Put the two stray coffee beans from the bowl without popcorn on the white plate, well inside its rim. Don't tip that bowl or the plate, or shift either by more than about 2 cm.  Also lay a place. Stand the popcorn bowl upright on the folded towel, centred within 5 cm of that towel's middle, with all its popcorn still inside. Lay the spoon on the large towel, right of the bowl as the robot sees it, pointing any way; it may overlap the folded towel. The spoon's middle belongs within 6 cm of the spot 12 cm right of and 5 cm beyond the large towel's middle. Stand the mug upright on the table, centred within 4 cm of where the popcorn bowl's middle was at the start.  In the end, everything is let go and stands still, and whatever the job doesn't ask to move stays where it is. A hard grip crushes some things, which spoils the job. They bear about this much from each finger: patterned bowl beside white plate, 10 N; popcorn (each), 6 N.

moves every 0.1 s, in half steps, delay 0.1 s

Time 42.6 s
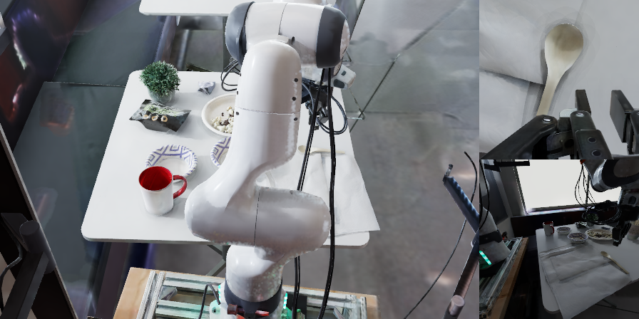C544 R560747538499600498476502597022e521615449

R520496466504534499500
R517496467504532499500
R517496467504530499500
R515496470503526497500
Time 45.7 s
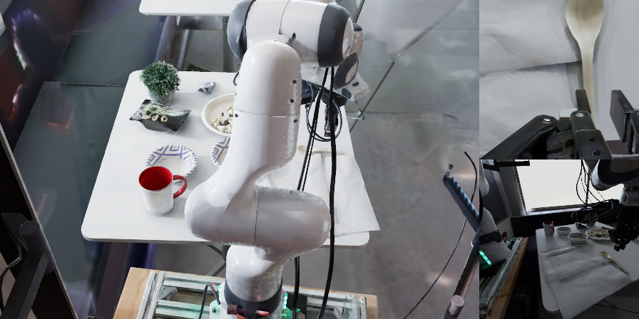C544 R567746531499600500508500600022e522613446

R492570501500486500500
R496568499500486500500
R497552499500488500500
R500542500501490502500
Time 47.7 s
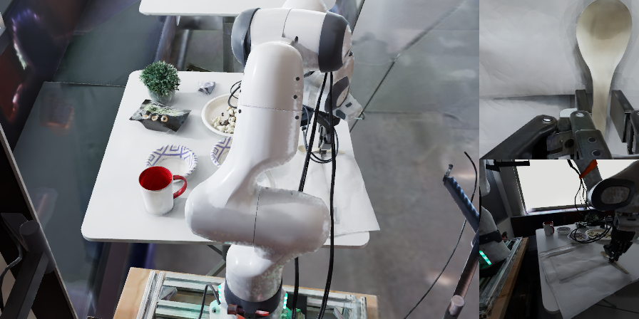C544 R566763531500600500501500600022e524620453

hold
hold
hold
hold
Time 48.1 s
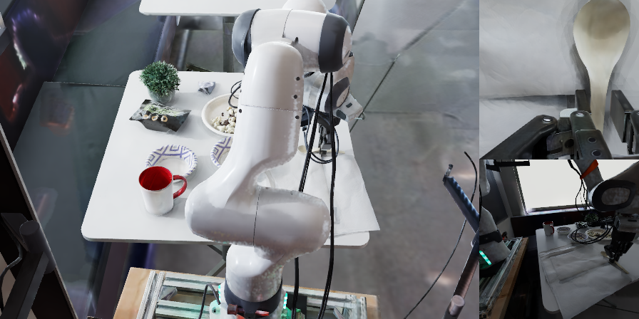C544 R566764531500600500500500600022e524621454

hold
R499498498498500501477
R499498498498500501477
R499498498498500501480
R499498498498500501489
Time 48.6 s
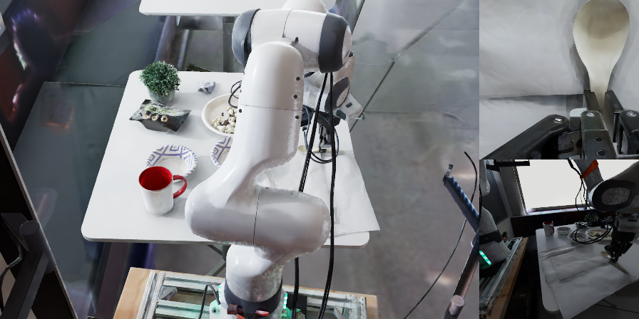C544 R566764531500600500500500600010e524621454

R499498496498500501490
R499498496498500501490
hold
hold
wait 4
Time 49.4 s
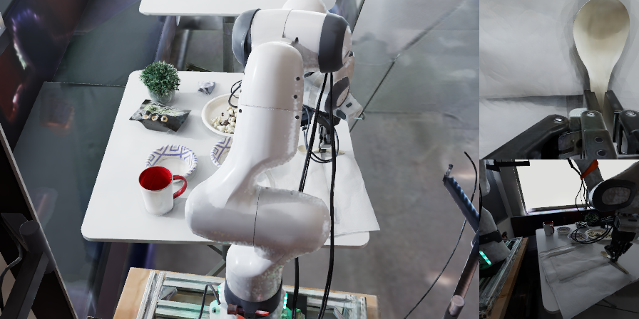C544 R566764531500600500500500600010e524621453

R501482497
R502464499
R502440499
R501420497
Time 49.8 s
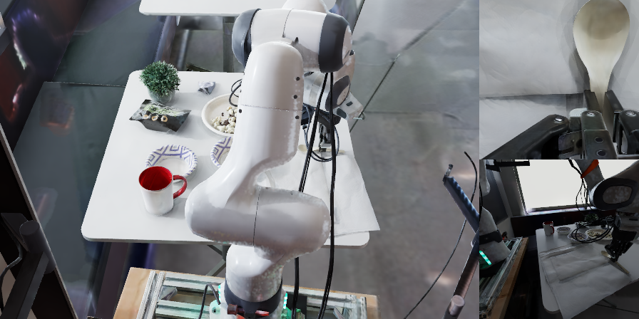C544 R566762531499600499500501600010e524620453

R498434494
R496454493
R494478489
R494494487
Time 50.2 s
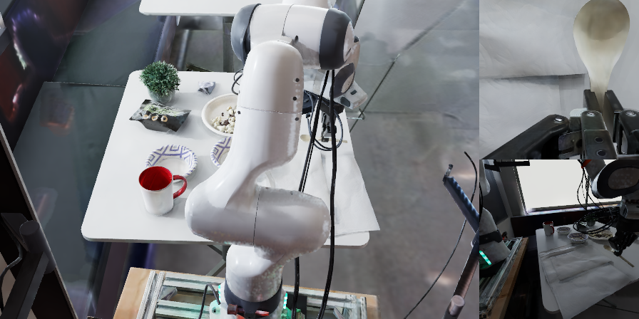C544 R566754533498600500500500600010e523616450

R493498485
R496498487
R494496489
R496494495
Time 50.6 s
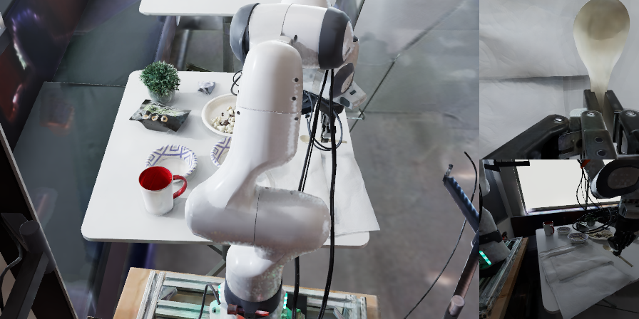C544 R566754531499600499500501600010e523616449

R499494498
R502496499
hold
hold
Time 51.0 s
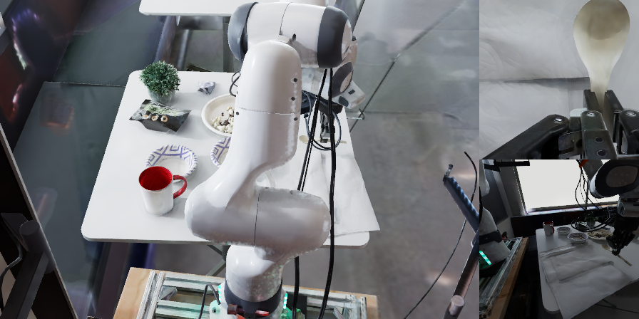C544 R565753530499600499500501600010e522615449

R501502504
R502502506
R501502504
R501502504
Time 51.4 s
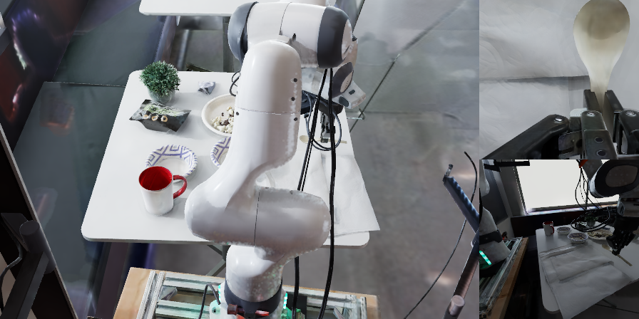C544 R566753531500600499500501600010e522615448

hold
hold
hold
R503502495500508500490
R506502487500516500490
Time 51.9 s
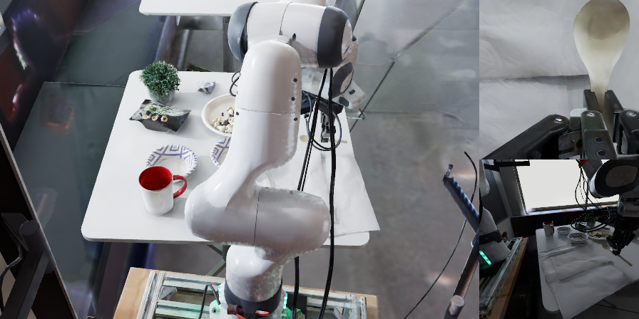C544 R566753531500600499501501600010e522615448

R511502475500530500490
R515500463500540500490
R517498456501548502490
R514494453503552501490
